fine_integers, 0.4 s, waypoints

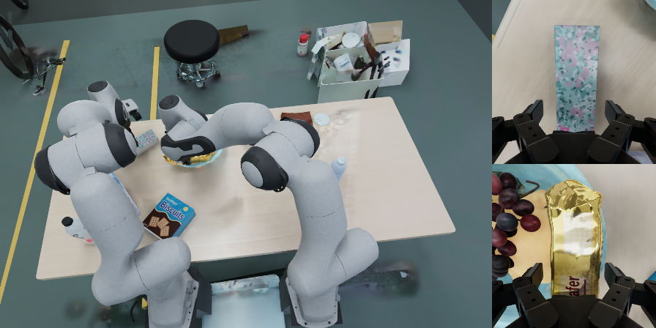R 499 206 106, -1 0 -100, -100 -5 1, 76. L 602 466 86, 0 0 -100, -80 -59 0, 78. Camera -154 -32 1176, 49 0 -87, -4 -100 -2
49946,20596,10587,22687,-21669,-53,7590,60169,46554,8615,28049,-14149,-75,7771

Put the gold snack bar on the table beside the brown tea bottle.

49942,20656,10476,22718,-21679,-44,7600,60072,46475,10804,28007,-14123,-49,7817
